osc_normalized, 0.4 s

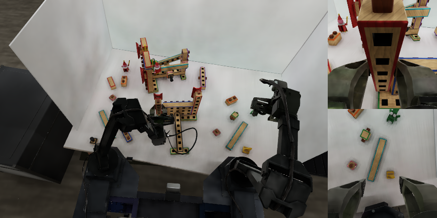R 219 -362 267, 18 -7 -98, -30 -95 1, 55. L 312 88 134, 96 10 -27, 10 -99 1, 31. Camera -197 31 996, 50 3 -87, 7 -100 1

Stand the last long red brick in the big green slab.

[0.000, 0.000, 0.000, 0.000, 0.000, 0.000, -0.64, -0.013, -0.065, -0.017, -0.006, 0.014, -0.024, 1.00]
